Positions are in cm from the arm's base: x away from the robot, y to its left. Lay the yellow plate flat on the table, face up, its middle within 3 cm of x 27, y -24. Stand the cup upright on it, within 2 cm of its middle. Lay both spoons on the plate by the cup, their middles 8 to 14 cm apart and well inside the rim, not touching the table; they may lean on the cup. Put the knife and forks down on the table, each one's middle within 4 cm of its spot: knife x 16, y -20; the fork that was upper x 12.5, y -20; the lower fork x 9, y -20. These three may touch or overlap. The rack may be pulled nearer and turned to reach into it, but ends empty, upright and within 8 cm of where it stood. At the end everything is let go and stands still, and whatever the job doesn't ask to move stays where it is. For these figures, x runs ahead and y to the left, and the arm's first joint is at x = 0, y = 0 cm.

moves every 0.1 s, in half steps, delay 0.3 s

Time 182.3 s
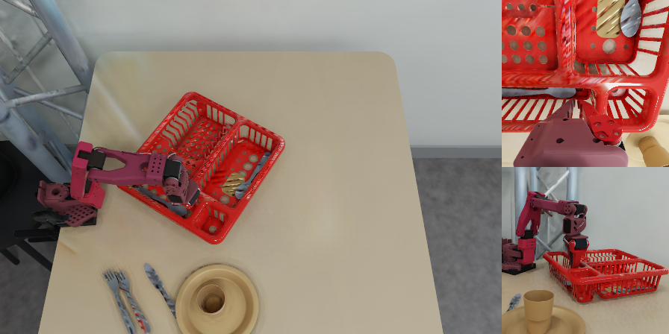C563 R465714334495600499414496550016

R489552502501500513500
R492552502501502510500
R490546501500502507500
R495526497501500506493
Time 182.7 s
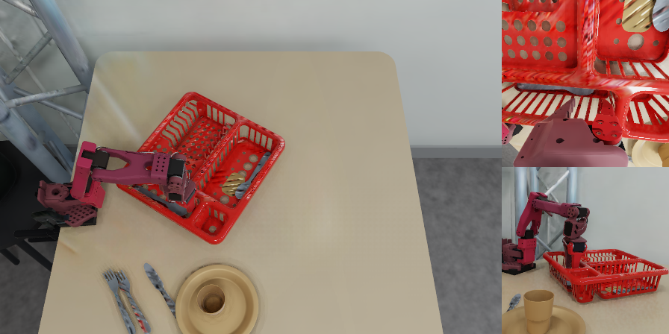C563 R462720335484599500415486550033

R498512496500500507493
R501510496501502506488
R502508494501502506491
R494508501499502504495
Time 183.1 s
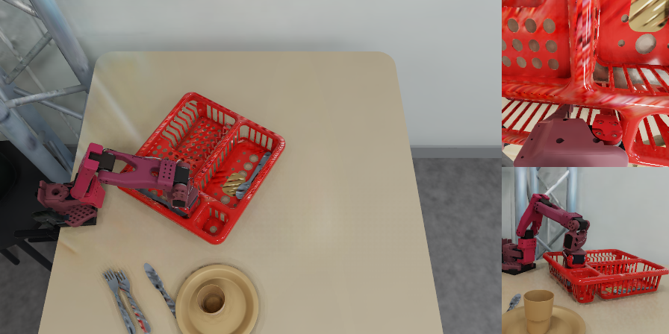C563 R462724335483598500415485550028

R490506508499506502500
R485496509498506503500
R478486507498506506500
R482476510499504502500
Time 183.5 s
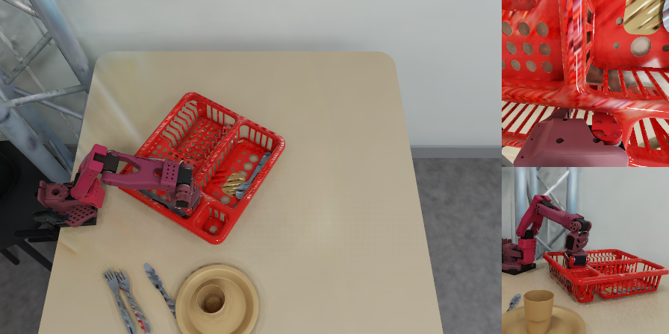C563 R462725335481598500415484551020

R481474511499504502500
R481472511499504502500
R482468512499504502500
R481468514497504501500
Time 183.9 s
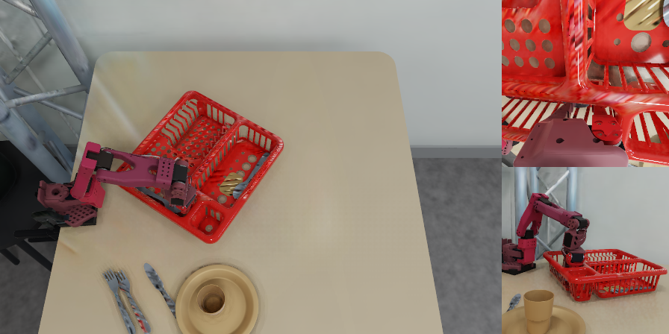C563 R459721336481598500418484555020

R478466515
R476466515499502502500
R477466516497504498500
R476468518497504491500
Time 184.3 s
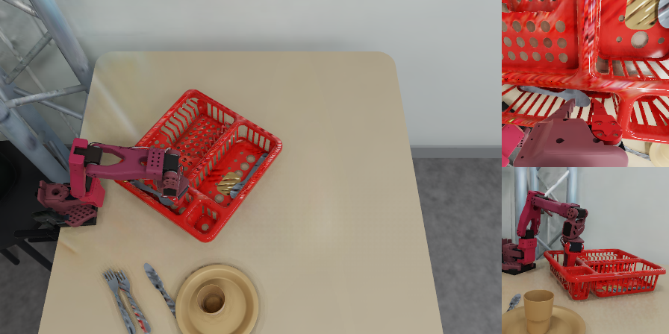C563 R456714339481598499419485557020

R475468520498504484500
R472468520499504480500
R470470521501504477500
R467472524502502475500
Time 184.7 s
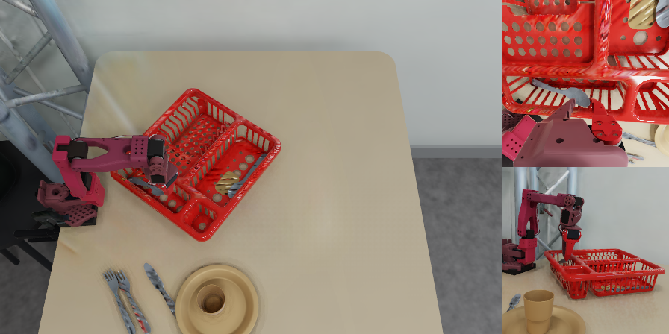C563 R452708342489599498421492560020

R467474524506502473500
R481486514504500483500
R493496503
R494500501
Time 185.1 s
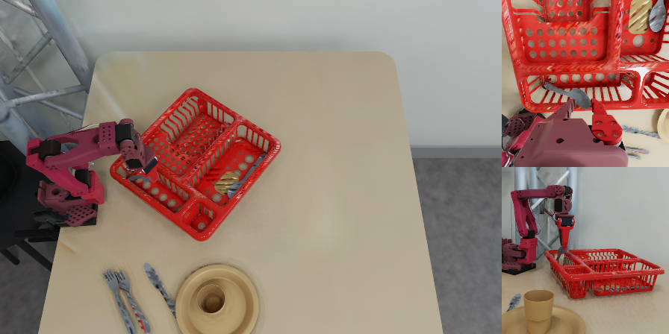C563 R446701347508600501422506562020

R496502502
hold
R496500499
hold
hold
